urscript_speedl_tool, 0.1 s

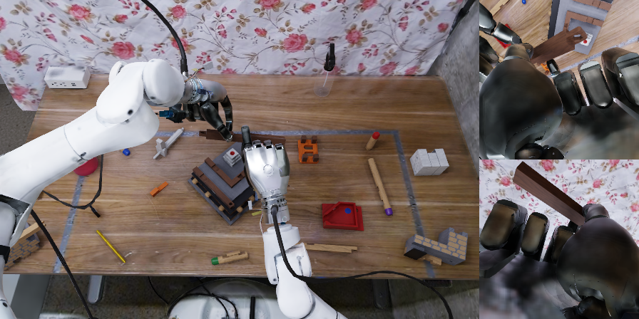R 12 703 450, -33 42 84, -16 86 -49, 15, tips 4 -159 236, 4 -183 238, 9 -150 145, 31 -152 139, 49 -153 126. L -25 691 454, 37 84 -41, -8 47 88, 28, tips -32 153 225, -32 192 224, -17 159 128, 3 163 122, 21 171 111. Camera 1041, 0 87 49, 100 0 0

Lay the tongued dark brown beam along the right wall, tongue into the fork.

speedl(in_tool([0.000, 0.000, 0.000, 0.00, 0.00, 0.00]), a=5) # right
rq_move(255) # right
set_thumb([0.000, 0.000, 0.000]) # right
set_index([0.000, 0.000, 0.000]) # right
set_middle([0.000, 0.000, 0.000]) # right
set_ring([0.000, 0.000, 0.000]) # right
set_little([0.000, 0.000, 0.000]) # right
speedl(in_tool([0.000, 0.000, 0.000, -0.04, -0.01, 0.00]), a=5) # left
rq_move(186) # left
set_thumb([0.000, 0.000, 0.000]) # left
set_index([0.000, 0.000, 0.000]) # left
set_middle([0.000, 0.000, 0.000]) # left
set_ring([0.000, 0.000, 0.000]) # left
set_little([0.000, 0.000, 0.000]) # left
